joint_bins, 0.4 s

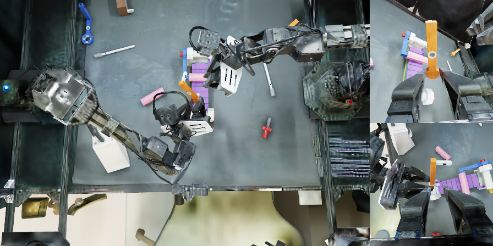R joints 0 -9 13 7 48 15, -29 -26 251, -10 60 -80, 95 -19 -26, 23. L joints -32 32 -9 64 94 -156, -63 0 164, 89 -28 -36, -2 -82 57, 23. Camera -291 28 1039, 18 1 -98, -1 -100 -1

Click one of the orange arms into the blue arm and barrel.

129 130 129 128 123 129 96 130 133 126 129 127 125 0
